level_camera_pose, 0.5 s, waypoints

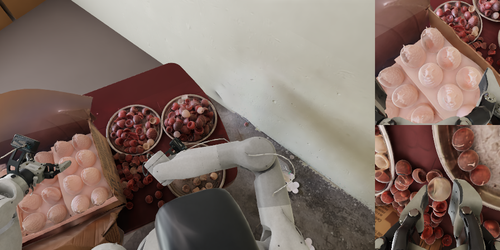R -114 1094 323, -8 94 34, 69 29 -66, 28. L -448 827 278, 24 58 78, 95 2 -30, 126. Camera 1169, -1 91 42, 100 1 0
R471774331492594534569529434028 L388707320524558578595502470126

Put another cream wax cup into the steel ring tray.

R498774333486595528569530434000
